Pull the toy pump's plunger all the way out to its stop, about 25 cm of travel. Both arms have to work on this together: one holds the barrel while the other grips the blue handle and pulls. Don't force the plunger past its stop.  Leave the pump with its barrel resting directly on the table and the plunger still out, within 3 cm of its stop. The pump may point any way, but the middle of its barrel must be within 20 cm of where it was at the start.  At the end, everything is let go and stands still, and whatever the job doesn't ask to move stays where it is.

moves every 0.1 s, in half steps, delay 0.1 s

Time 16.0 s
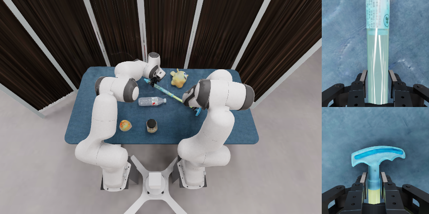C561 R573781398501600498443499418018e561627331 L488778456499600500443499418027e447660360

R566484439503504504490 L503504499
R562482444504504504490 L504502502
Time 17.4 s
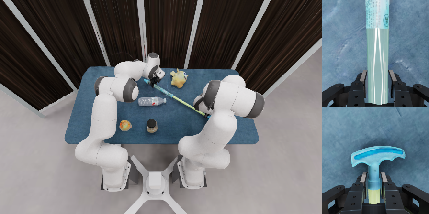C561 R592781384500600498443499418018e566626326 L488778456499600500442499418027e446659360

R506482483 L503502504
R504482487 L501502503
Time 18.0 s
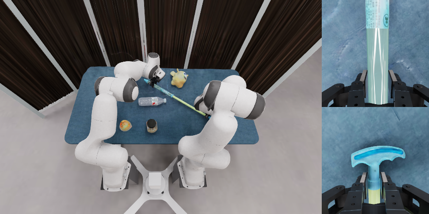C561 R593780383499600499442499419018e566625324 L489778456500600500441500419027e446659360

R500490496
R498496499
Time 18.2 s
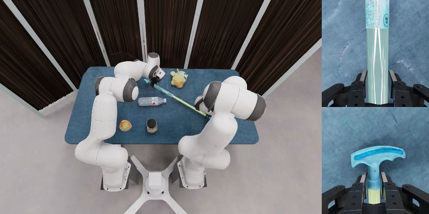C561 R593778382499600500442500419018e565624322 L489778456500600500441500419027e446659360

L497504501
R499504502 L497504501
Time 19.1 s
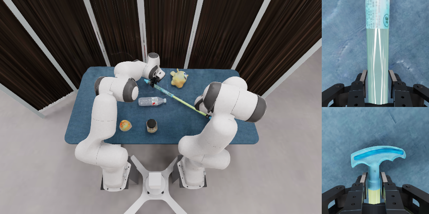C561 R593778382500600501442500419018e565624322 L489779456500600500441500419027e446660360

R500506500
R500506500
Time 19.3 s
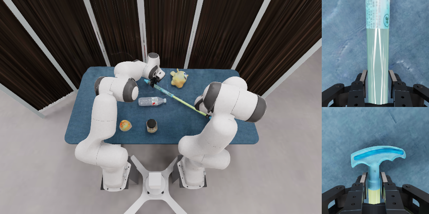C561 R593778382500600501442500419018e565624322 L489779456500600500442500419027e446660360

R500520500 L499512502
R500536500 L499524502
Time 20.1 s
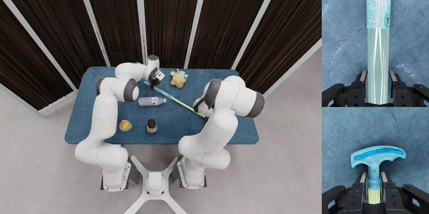C561 R593784381500600501442500419018e567626327 L488784455500600499442499418027e446662362

R504504509498500499528 L504496509502502501525
R504502509498500499528 L504494509502502501525
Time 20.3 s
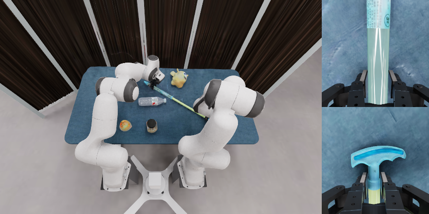C561 R593784381500600501442500419018e567627327 L488784455500600499442499418027e446662362

R504488509498500499528 L504482509502502501525
R504476506498500499519 L507468508502502501517
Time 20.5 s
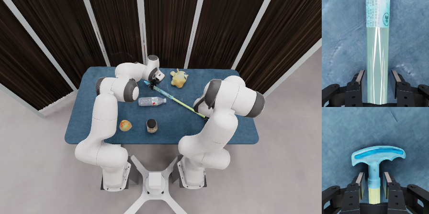C561 R594784382500600501441501419039e567627327 L487784456500600499443499418047e446662362

R499434502497500501506 L509428504502502501506
R492394498 L509390500
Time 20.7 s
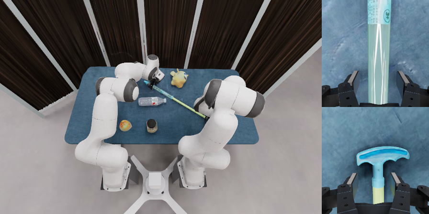C561 R595783382500600501441501419046e567626326 L487782457500600500443500418053e446661361

R488356496 L508356493
R486328493 L509336487
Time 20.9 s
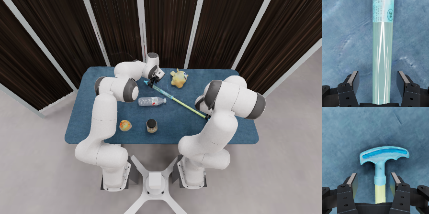C561 R595779383499600500441500420046e566625323 L487777458499600501443501418053e446659360

R484362487 L512374481
R483408480 L513424478495502497500
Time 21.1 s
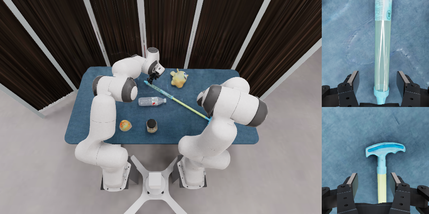C561 R595768385498600501441499419046e563621314 L487765459498600502443501418053e445655357

R483454476 L514470476493502496500
R483488471495498497500 L515500474493502496500
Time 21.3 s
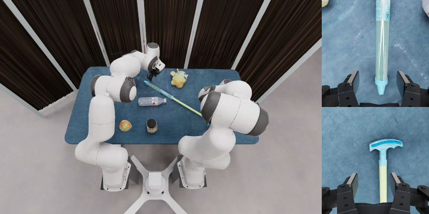C561 R595759386499600503441501420046e560619307 L487758460498600503443501418053e445651355

R484500470493498496500 L515508474493502496500
R485500472495498497500 L516506477494502495500
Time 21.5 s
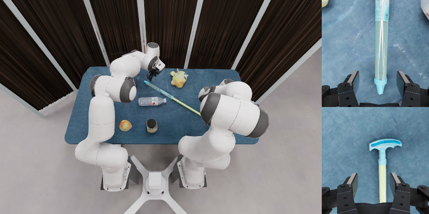C561 R595760385499600502441501419046e559619306 L487759459498600502443500418053e445651355

R486496479 L513502482496502496500
R488490487 L510496489
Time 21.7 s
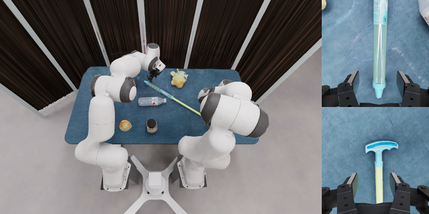C561 R594761383499600500441500419046e559619306 L488759457498600501443500418053e445651355

R495486493 L503494495
R499486497 L499494497
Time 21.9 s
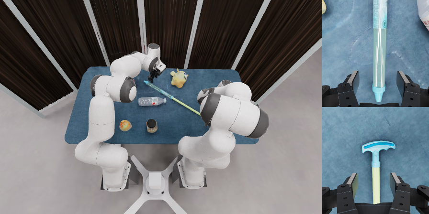C561 R593761382499600500441499419046e559619305 L489760457499600500443500418053e445651355

R501490498 L496494500
R503496499 L496494500
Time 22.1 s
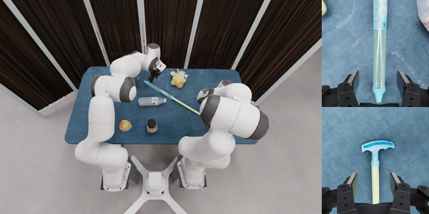C561 R593759382500600500441500419046e558619303 L489759457500600500443500418053e445651355

L496494498
R502504501 L499494497
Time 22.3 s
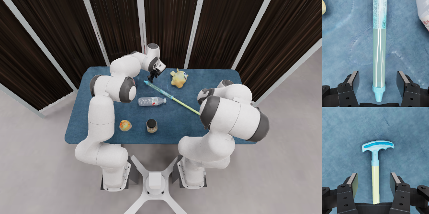C561 R593759382500600501441500419046e558619302 L488759457500600500442500418053e445651355

R502506501 L501496498
R501504503 L502496496
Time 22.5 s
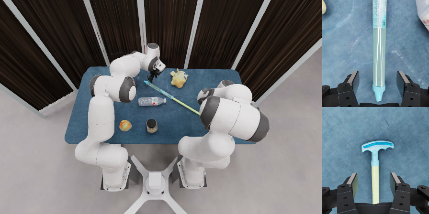C561 R593759382500600501441500419046e558619302 L488759457500600500442500418053e445651355

R501504503
R501504503
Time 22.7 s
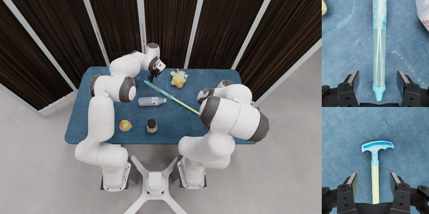C561 R593759382500600501441500419046e558619302 L489758457500600500442500418053e445651355

R501504503
R501504503
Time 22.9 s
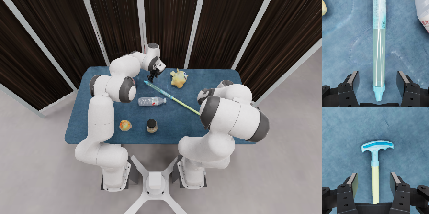C561 R593759382500600501441500419046e558619302 L489759456500600500442500418053e445651355

R501504503
R501504503
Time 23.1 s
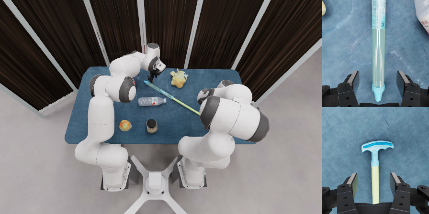C561 R593759382500600500441500419046e558619302 L489759456500600500442500418053e445651355

R501504503
R501504503
R501504503
R501504503
R501504503
R503502504
R503502504
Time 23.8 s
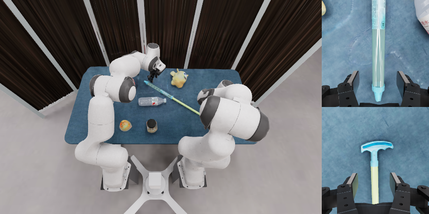C561 R593759381499600500441500419046e558619303 L489759456500600500442500418053e445650355

R502500505
R504498506
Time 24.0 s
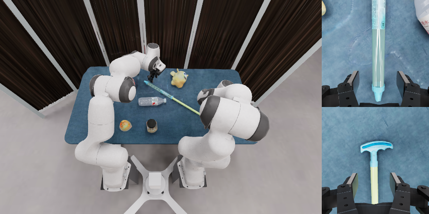C561 R593760381499600500441500419046e558619303 L489759456500600500442500418053e445650355

R504498506
R504498504
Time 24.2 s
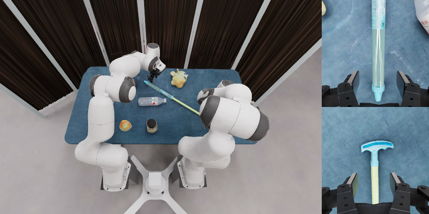C561 R593759382500600500441500419046e558619303 L489759456500600500442500418053e445650355

done
